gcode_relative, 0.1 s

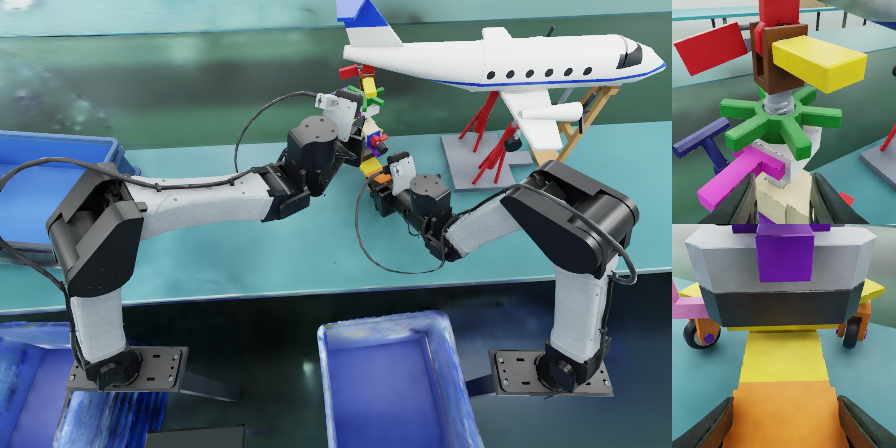R 411 -95 60, 84 48 -27, 50 -87 0, 50. L 424 -29 227, 90 -40 -14, -41 -91 2, 28. Camera -85 -3 714, 49 1 -87, 1 -100 -1

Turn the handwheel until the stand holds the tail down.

T1 G91 G1 X0.0 Y0.0 Z0.0 A0.0 B0.0 C0.0 S37.7
T2 G91 G1 X8.6 Y8.5 Z-0.8 A0.0 B0.2 C-4.0 S28.3
